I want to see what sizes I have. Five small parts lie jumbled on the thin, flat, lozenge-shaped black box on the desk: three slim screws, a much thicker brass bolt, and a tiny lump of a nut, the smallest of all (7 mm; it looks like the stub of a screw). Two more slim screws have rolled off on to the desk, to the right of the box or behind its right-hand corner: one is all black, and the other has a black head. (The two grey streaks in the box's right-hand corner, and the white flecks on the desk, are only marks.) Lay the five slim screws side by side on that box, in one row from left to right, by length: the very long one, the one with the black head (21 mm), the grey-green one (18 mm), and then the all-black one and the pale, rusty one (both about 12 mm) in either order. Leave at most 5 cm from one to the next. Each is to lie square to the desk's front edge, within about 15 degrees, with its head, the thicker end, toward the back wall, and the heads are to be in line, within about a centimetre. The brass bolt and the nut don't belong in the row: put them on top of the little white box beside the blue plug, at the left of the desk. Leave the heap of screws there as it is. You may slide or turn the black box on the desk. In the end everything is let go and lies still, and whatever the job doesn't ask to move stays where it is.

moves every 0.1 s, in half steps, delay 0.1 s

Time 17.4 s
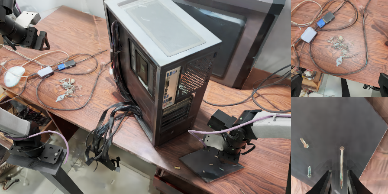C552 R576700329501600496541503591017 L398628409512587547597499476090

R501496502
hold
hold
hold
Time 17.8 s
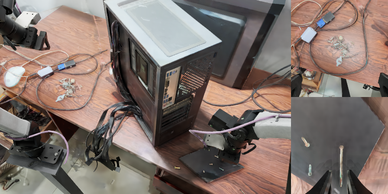C552 R576699330500600497540503591017 L398628409512587547597499476090

R503504501
R503508501
R504514500
R504522500
R503520501
R501516502
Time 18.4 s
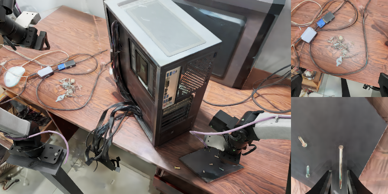C552 R577701329500600497541503591017 L398628409512587547597499476090

R499512503499500498495
R500512500499502498495
R502512499
R503512497
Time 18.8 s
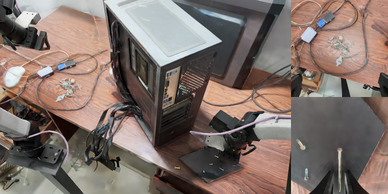C552 R577701330498600498541502591012 L398628409512587547597499476090

R503510497
R503508497
R501506497
R501504497
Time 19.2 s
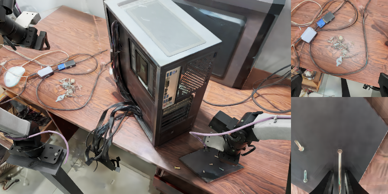C552 R577702330499600498541502591012 L398628409512587547597499476090

R501504497499500498488
R501504497497500499488
R503504497
R503502497
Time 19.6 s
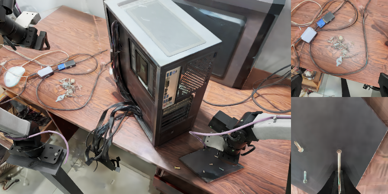C552 R577702330499600498541502591002 L398628409512587547597499476090

R503482497
R503464497
R501442497499508498499
R497422499499516498499
R481426506503544501499
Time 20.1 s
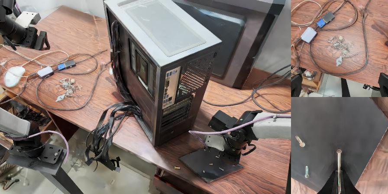C552 R578700329502600496543503590002 L398628409512587547597499476090

R469440508506570504499
R458460504505608502499
R451472500503634503499
R441478504503654501499
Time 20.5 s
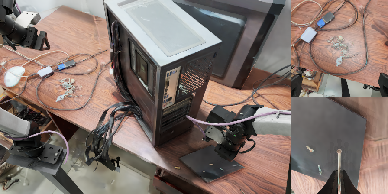C552 R573694329500600496571502570002 L398628409512587547597499476090

R438484508503666501499
R440490507503662503499
R447494506503654503499
R458504504503622503499
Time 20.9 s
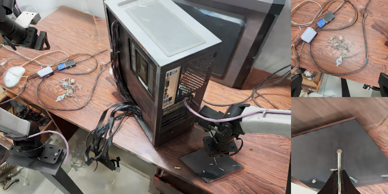C552 R563695329500600497600500504002 L398628409512587547597499476090

R464510506504594505499
R471512507504560505499
R475510508505536507499
R480506508505518507499
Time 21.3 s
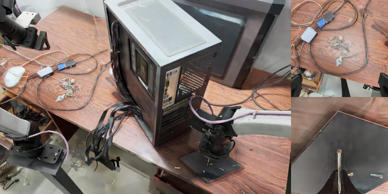C552 R559699329501600497591498458002 L398628409512587547597499476090

R483502505505508507499
R488500503504504505499
R491500499
R491498499
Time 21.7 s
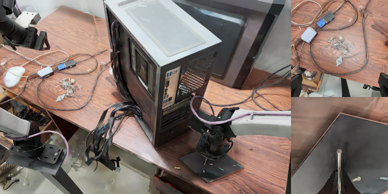C552 R558700330499600499589500454002 L398628409512587547597499476090

R491496499
R491494499
R493494499
R494494500
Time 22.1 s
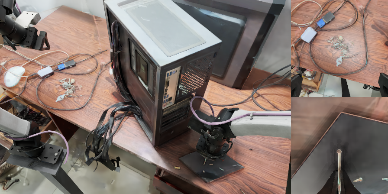C552 R558701330499600499589501454002 L398628409512587547597499476090

R496494501
R497494503
R497494503
R497494503
R497494503
R497494503
R497494503
R497494503
R497494503
R497498503 L504504499
R497502503 L505508496501502502500
R497502503501498502514 L521528483498510505500
R498504501501498502510 L536544471497518510500
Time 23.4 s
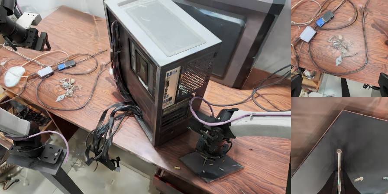C552 R557701329499600499589501454003 L399630409513588546597499475090

R500502500500500500506 L558570451497530514460
R500500500 L571588441499538518460
R502486499 L582604435499546520460
R502470499 L585610438502548521474
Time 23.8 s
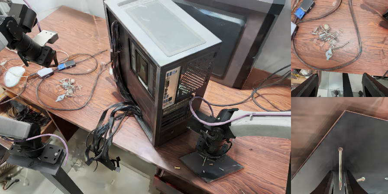C552 R557701330498600500589502454011 L410645400516592537590502457047

R510454492500490500500 L586610442504548520483
R517444484500484500500 L590610445507548517500
R545454456499454498507 L592606446509548516500
R569472431499428496507 L597602446512550513500
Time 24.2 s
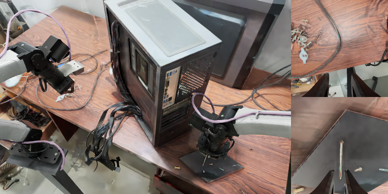C552 R557695330496600501590504458012 L426666386515595526570508429026

R605494395497394493500 L609594443515556511500
R622502380496370491500 L616592440518562512500
R619510383498362494500 L628572431526574516500
R606514395499364496500 L634554427535582516500
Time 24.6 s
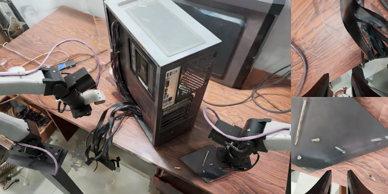C552 R573692314497600500600503504017 L442684371515596522536516408026

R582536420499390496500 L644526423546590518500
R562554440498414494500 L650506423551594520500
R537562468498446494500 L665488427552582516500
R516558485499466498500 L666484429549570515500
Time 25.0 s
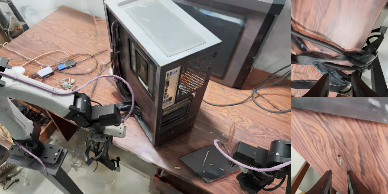C552 R588696301499600498585502553017 L464692354516594530483533407026

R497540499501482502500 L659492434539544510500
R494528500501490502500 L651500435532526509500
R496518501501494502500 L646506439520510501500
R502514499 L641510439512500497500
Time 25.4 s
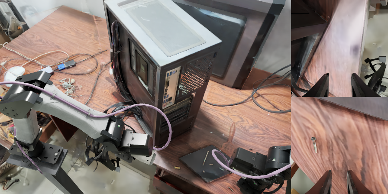C552 R588701301499600498579502561017 L494692339524589539459546421026

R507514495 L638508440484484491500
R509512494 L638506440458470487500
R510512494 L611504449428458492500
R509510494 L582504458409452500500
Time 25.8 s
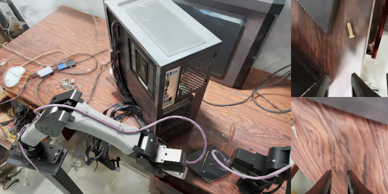C552 R588702301498600498579503561017 L520693327531590531466541415026

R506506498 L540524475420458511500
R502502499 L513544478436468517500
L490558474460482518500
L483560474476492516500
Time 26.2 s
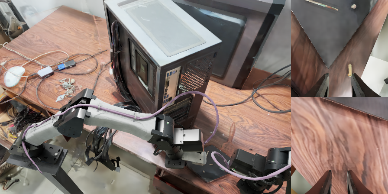C552 R589703300499600498578502562017 L531693327530595504486509401026

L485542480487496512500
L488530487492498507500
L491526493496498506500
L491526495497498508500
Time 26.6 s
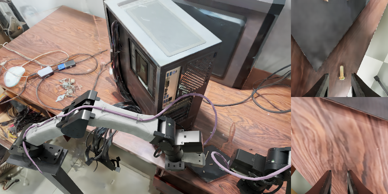C552 R589703300499600498578502562017 L530697325527596498487501401026

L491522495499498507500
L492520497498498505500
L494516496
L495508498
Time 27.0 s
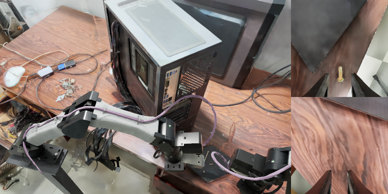C552 R589703300499600498578502562017 L530699324526596497488500401026

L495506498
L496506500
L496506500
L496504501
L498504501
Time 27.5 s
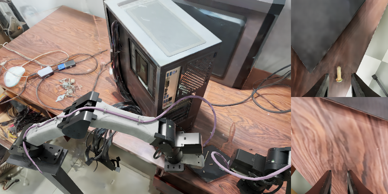C552 R589703300499600498578502562017 L530700324526597496488499401026

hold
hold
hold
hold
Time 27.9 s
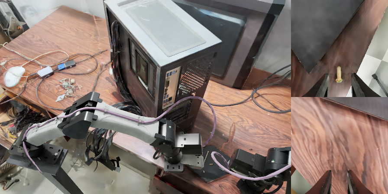C552 R589703300499600498578502562017 L529700324525597497488499401026

hold
L500500500
L501504502
L499514503
L499524503
L501524502
L505516502
L507508501501500497495
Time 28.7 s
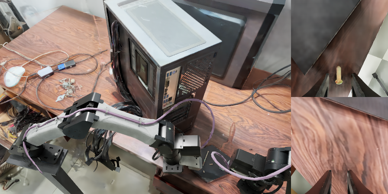C552 R589703300499600498578502562017 L528703324524597497488499401026

L507504501501500497495
L505504502
L505502502
L505504502
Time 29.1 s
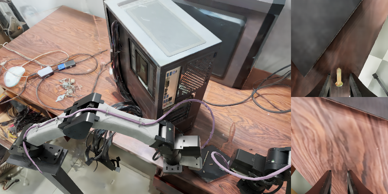C552 R589703300499600498578502562017 L528703324524597497488500401022

L505504502
L504502500499500498479
L504502500499500498479
L500502500500500500493
L500500500500500500494
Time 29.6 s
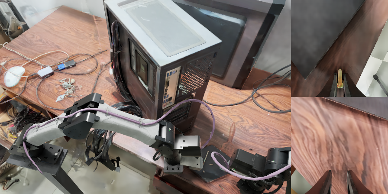C552 R589703300499600498578502562017 L529703324525597497488500401007

R500496500 L500478500500500500494
R500490500 L498456501
R496472500 L493428503506504500494
R490456502 L490402506514508498494
R459450510501498504500 L467412515544520497494
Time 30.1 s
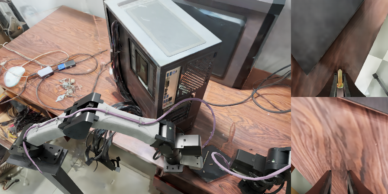C552 R590702300501600497578501562017 L529702324524597497488500401007

R432456514501496504500 L448422525569532496494
R413480514501494502500 L395430551590544503494
R405500515 L365426576598550508494
R421520512501496502500 L347416607575538504494
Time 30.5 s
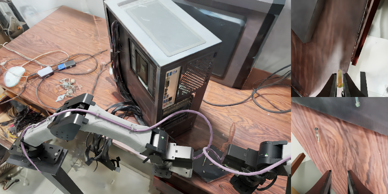C552 R580697302501600497576501565017 L515700325518596522470527409007

R436530513502498506500 L348404621549524500494
R456530509503500507500 L350406631521500487494
R466524507504500509500 L352412631503484480494
R473514507504500509500 L351430629485452467494
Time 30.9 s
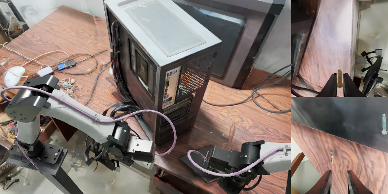C552 R574702303503600496576500566017 L485693342514590540457542420007

R480506504503500507500 L350446625471428460494
R487506501 L352460624458400454494
R491506499 L351470622450382451494
R493506499 L352476620454378456494
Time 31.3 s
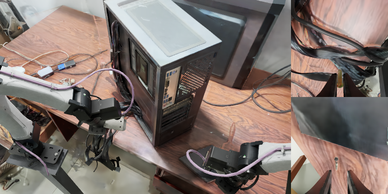C552 R572702303500600497576502565017 L457687366513593534501534406007

R493506499 L350484614459384463494
R496504500 L349490612465396473494
L347492613471404477494
L351490616480412482494
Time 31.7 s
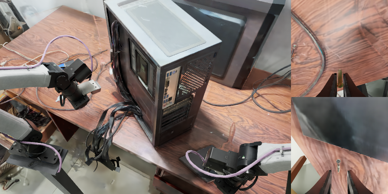C552 R571703303500600498575502566017 L429687389509597524567512426007

L359486626487420484494
L363482637497428486494
L362484644501432491494
L359488649506436493494
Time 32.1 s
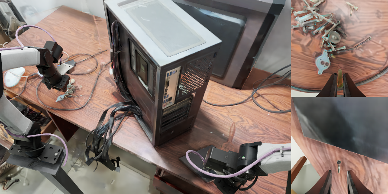C552 R571703303499600498576502566017 L403689410504598517595501468007

L358492656511438496494
L365496647514442497494
L373498639514448498494
L403500608513458501494
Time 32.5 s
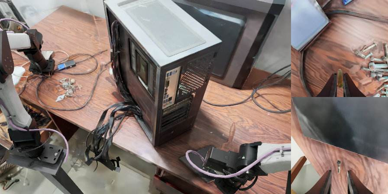C552 R571703303499600498576502566017 L380692434500598519600500501007

L427502581512468502494
L459502542509480501494
L476502525507486501494
L482496514505492502494
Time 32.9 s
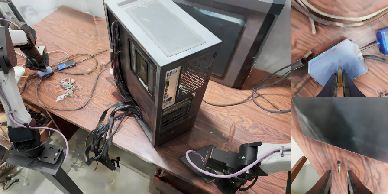C552 R571703303499600498576502566017 L370697445498597523599499515007

L486494512505494502494
L488492507505494502494
L488490507505494502494
L489490504503496503494
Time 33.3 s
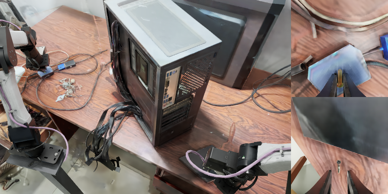C552 R571703303499600498576502566017 L370698447497597524599499517007

L489492500
L490492497
L490490497
L490490497
L490492497
L492492497
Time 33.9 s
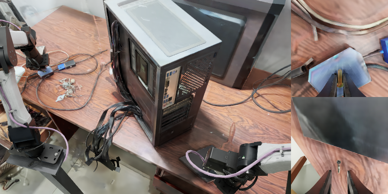C552 R571703303499600498576502566017 L369698447497597525598499517007

L497492499
L502492499
L504492500
L504492500
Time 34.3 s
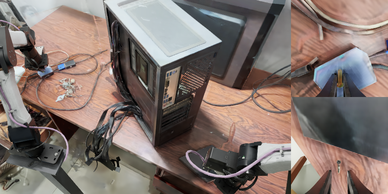C552 R571703303499600498576502566017 L368698447496597524598500519007

L504492500
L503492501
L503492501
L503492501
L501492502
L501492502
L500494504
L500494504
L500496504
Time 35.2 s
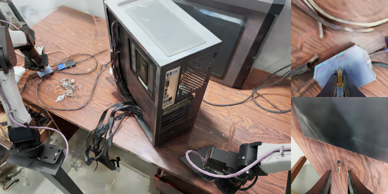C552 R571703303499600498576502566017 L368698446496597524598500519007

L500498504
L501498504
hold
R498506501
R498514501
R496518501
R493516503
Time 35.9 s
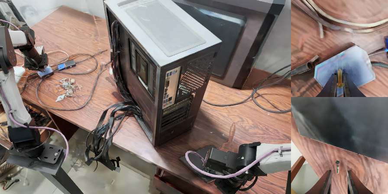C552 R572704303501600497576501566017 L368697446496597524598500519007

R487510505
R487504505502500506500
R487504505502500506495
R487504505502500506495
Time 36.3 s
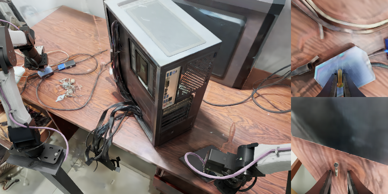C552 R572705303502600496576501566017 L368697447496597525598500519007

R489504504502500506500
R490504506
R491504506
R493502505
R493502505 L500502500
R493502505
R493504505503500503487 L500502500500500500514
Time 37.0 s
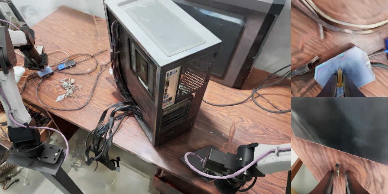C552 R572705303501600496576502565013 L368697447496597525598500519007

R493504505503500503487 L500504500499500498510
R497502503 L500502500499500498508
R498496501
R498474501 L502488499
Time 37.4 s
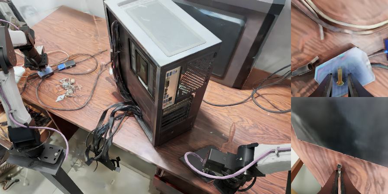C552 R571706303500600497576502566002 L368697447496597525598500519017

R499452503 L500472500
R497424510501508502499 L502446495
R494396517501516502499 L503424490
R493408542501546502499 L507406475500500500540
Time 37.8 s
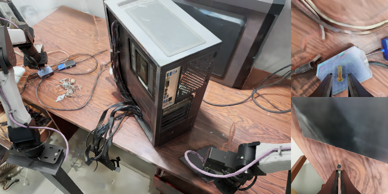C552 R570701304499600497576502565002 L368694447496597525598500519017

R502432558499574498499 L509400464497500499540
R511464580495608493499 L511418459495500498540
R509480593495630493499 L508438460493500499534
R503490600495638493499 L507472469490500497525
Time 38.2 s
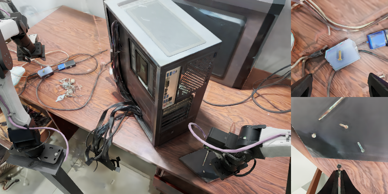C552 R567693314496600499594504533002 L369677444495596529598500519073

R498492596497636497499 L506494476490500497508
R499500572497608497499 L503502486493500499500
R500510549499584498499 L503502490
R502514525499552498499 L502502495
